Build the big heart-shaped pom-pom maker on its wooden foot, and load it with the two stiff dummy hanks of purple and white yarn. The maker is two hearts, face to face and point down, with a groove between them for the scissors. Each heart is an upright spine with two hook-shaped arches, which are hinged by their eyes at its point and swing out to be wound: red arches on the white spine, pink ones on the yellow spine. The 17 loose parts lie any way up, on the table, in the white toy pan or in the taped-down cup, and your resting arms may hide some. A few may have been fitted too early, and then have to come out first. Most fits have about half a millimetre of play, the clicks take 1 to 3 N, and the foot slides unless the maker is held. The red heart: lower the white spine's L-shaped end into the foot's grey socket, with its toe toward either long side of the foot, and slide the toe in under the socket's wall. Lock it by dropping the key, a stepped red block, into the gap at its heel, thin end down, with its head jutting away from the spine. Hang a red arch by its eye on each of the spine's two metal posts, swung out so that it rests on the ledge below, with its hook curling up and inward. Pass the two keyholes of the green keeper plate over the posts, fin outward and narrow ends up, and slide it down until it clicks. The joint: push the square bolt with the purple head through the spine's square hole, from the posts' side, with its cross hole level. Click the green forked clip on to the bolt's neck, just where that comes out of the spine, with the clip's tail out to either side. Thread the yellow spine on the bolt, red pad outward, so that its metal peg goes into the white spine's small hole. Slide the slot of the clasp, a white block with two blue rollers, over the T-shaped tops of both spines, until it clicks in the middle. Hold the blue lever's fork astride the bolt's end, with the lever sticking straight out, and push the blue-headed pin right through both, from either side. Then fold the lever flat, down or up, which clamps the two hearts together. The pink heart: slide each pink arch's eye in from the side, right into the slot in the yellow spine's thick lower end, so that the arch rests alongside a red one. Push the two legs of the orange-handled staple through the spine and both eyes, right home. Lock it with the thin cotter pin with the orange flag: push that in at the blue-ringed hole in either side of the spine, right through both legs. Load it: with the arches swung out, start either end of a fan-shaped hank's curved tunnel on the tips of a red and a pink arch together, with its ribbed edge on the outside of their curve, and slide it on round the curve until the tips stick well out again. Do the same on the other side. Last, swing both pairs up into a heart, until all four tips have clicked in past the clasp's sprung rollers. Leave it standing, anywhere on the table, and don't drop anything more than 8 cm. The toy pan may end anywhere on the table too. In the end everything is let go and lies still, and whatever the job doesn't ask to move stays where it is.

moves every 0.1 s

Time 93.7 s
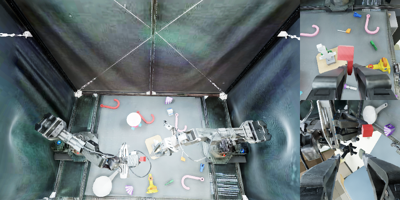C564 R507712279419551471552585504036 L491737276568573507497493600008

R490524499502500500500 L502491501
R490525500 L502490501
R492523500 L502490501
R493521500 L501493502
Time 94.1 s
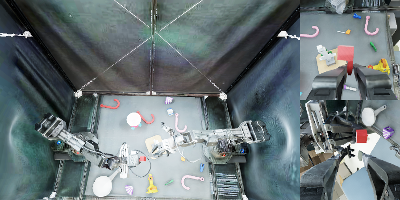C564 R504718279419551472552585504036 L492736276569572507497494600008

R494518499 L501495501
R494516500 L501495501
R494515500502500500500 L501497501
R495515500 L501497501
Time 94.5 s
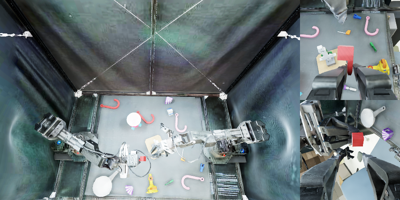C564 R503721279418551472551586505036 L492735276569572507497494600008

R495515500 L501497501
R496512500 L501496501
R497509499 L501498501
R498508499 L501496501
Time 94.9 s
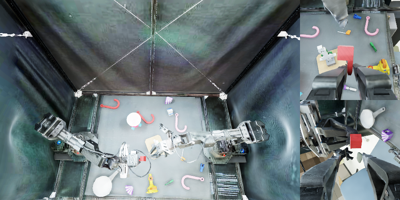C564 R503723279418550472551586505036 L492735276569572507497494600008

R498507500 L500497500
R498508501 L500497501
R498508500 L501497501
R498507500 L501497500
R498507500 L500497500
R498507500 L501497501
R498507500 L501497500
R498507501 L501498501
R498507500 L501497501
R497506501 L500498501
R498506500 L501497501
R498505500 L501497500
R498507500 L501497501
R494512501 L501497500
R490517502501500500500 L501498500
R487521503501500501500 L500498501
R486521505 L501498501
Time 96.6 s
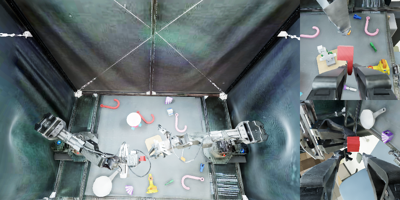C564 R501726279418550472550586506036 L492735276569572507497494600008

R490516504501501501500 L501497500
R490513504 L501497501
R489512503 L501498501
R489512502 L501498501
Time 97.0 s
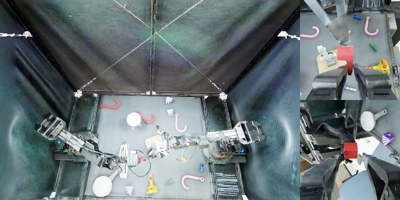C564 R498729279417549472549587506036 L492735276569572507497494600008

R489510501 L501497500
R490508501 L501498501
R490505500 L500497501
R489504499 L500498500
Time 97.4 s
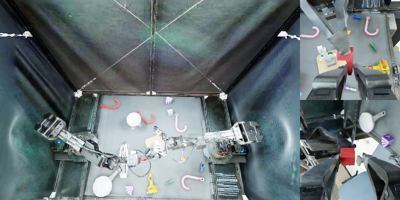C564 R495732279417549473550586506036 L492735276570572507497494600007

R491503500 L501498500
R495501499 L501498500
R496500499
R497500499 L500497500
R496501500 L501498501
R497500499
R497500500 L501498500
R497500500
R497500500
R497500499 L500498500
R497500499
R497500500 L500498500
R497500500
R497500499
R497500499
R497500499
R497499500
R497500500
R497499500
R497501499
R497501500
R497501499
R497502500
R497501500
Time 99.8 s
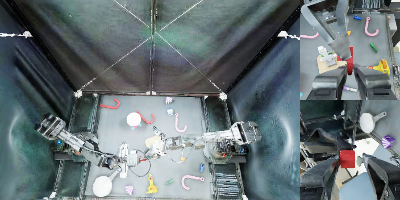C564 R494733279417549473550587506036 L492735276570571507497494600007

R497500500
R497501500
R497500500
R497501500
R497502500
R497502500
R497501500
R497501499
R498501499
R498500500
R498501499
R498501500
R498501499
R498501500
hold
R498501500
hold
R498501500
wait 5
R500498500
R502495500
R502495499
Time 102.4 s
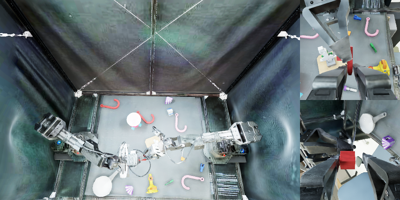C564 R493733278417550473550586507036 L492735276570571507497494600007

R501494500
R501495500
R501496501
R501496501
R501496501
R501496501
R501497501
R501497501
R500497501
R501496501
R501496501
R501497501
R500497501
R501496501
R501496501
R502494501
R502492501
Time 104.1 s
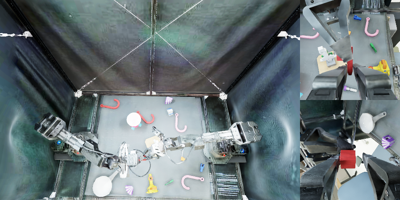C564 R493733278418550473550586507036 L492735276570571507497494600007

R502492502
R502493502
R502492502
R501492502
R501492502
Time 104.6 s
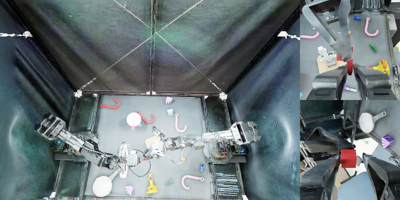C564 R493732278418550473550586507036 L492735276570571507497494600007

R501493502
R502494501
R501494502
R502494501
R502493502
R501494502
R502493501
R501494502
R501494502
R502495502
R501494502
R502492502
R502491503
R502491503
R502491503
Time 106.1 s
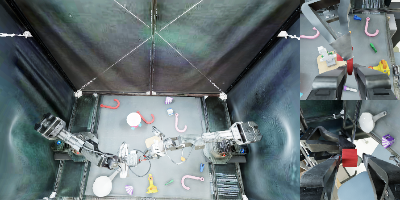C564 R494732278418550473551586507036 L492735276570571507497494600007

R502493503
R502493503
R502494502
R502494503
R502494502
R501495503
R501495503
R501494503
R502494503
R501494503
R501494502
R501494503
R502495503
R501494503
R501494503
R501495502
R501494503
R501494503
R501495503
R501495503
R501495503
R501496503
R501495502
R501496502
R501496503
R501495505
R502494506
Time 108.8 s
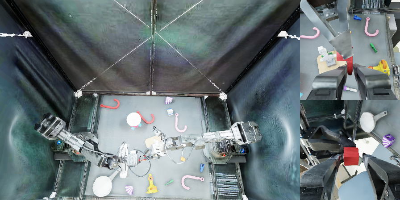C564 R494731278418550473550586507036 L492735276570571507497494600007

R502494505
R501495505
R501495505
R501495504
R501495504
R500495504
R500496504
R500496504
R500496504
R500496504
R500496504
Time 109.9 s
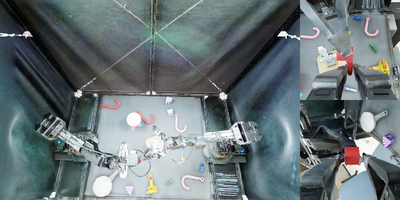C564 R494730278418550472550586506036 L492735276570571507497494600007

R501497504
R500496504
R501497503
R501497503
R500498503
R501498503
R500498503
R501498503
R500498503
R500498503
R500499502
R500498503
R501498503
R501498502
R501498503
R501498503500500500464
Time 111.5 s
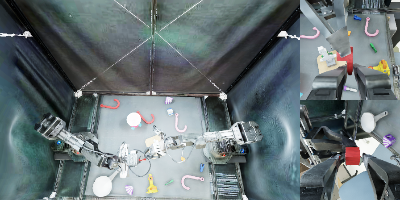C564 R494730279418550473550586507030 L492734276570571506497494600007

R501498503500500500464
R500497503500501501477
R499497503500501501478
R500498503500501501478
R500497503
R500497503
R500498502
R500497503
R500497503
R500497503
R500497503
R500497503
R500498503
R499498503
R500497503
R500497503
R500497503
R500497502
R500497502
R500497502 L500501500500500500514
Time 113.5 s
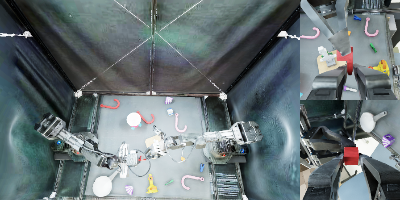C564 R494730279418550472550586507023 L492734276570571506497494600008

R500497503 L501500500500500500512
R500498502 L500500500500500500508
R500499502
R500499502
R500499502
hold
R501500502
R501500502
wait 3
